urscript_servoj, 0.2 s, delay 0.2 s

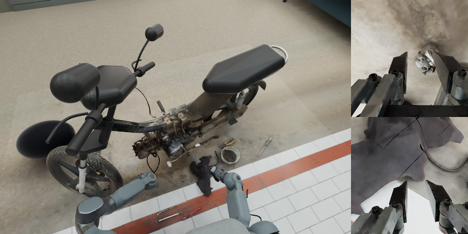R joints -73 86 45 93 -56 -26 -56, 401 -313 134, 43 4 -90, 58 -78 24, 25. L joints -1 -54 82 -84 30 42 59, 484 269 182, 31 38 -87, -86 50 -9, 31. Camera 112 74 1493, 53 -14 -83, -26 -96 0
servoj([-1.2688, 1.5093, 0.7924, 1.6277, -0.9822, -0.4605, -0.9744]) # right
rq_move(192) # right
servoj([-0.0258, -0.9389, 1.4251, -1.4681, 0.5167, 0.7372, 1.0315]) # left
rq_move(177) # left

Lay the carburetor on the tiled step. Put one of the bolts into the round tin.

servoj([-1.2835, 1.4387, 0.6017, 1.6064, -0.9476, -0.4141, -0.9154]) # right
rq_move(193) # right
servoj([-0.0012, -1.0626, 1.4691, -1.2839, 0.7676, 0.7429, 1.1877]) # left
rq_move(163) # left
